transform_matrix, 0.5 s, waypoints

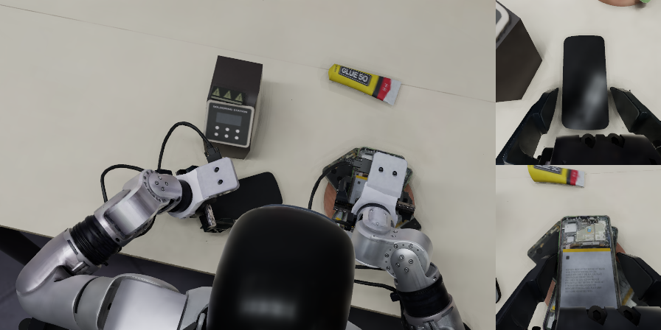R 296 -108 39, 71 -4 -70, -6 -100 0, 81. L 229 120 11, 31 -55 -77, -86 -50 1, 74. Camera -68 12 955, 36 9 -93, 23 -97 0
right matrix: 0.701 -0.058 0.711 0.296 -0.043 -0.998 -0.039 -0.108 0.712 -0.003 -0.702 0.039; gripper: 0.081
left matrix: 0.393 -0.865 0.313 0.229 -0.664 -0.502 -0.554 0.120 0.636 0.010 -0.771 0.011; gripper: 0.074

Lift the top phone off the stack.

right matrix: 0.702 -0.052 0.711 0.295 -0.041 -0.999 -0.033 -0.106 0.711 -0.006 -0.703 0.040; gripper: 0.078
left matrix: 0.397 -0.864 0.308 0.229 -0.662 -0.502 -0.556 0.120 0.635 0.016 -0.772 0.011; gripper: 0.075
